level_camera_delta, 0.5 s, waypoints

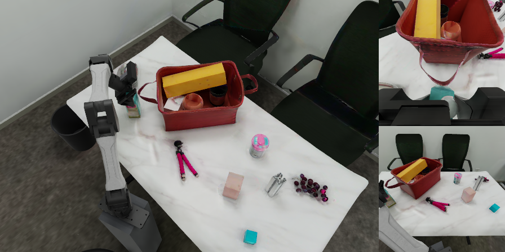R -256 1078 806, 64 76 8, 18 -4 -98, 56. Camera 1181, 0 85 53, 100 0 0

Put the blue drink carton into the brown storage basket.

R479319468510428486459
